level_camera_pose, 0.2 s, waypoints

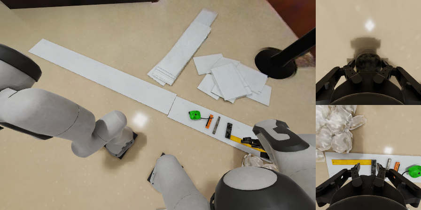R 552 666 -19, 0 100 0, -93 0 38, 55. L -633 808 123, 4 99 -14, 98 -1 21, 85. Camera 830, 0 94 33, 100 0 0
R638666245500600500407500538055 L342702281504599486598499521085

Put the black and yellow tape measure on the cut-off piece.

L343703280503599487598499521085
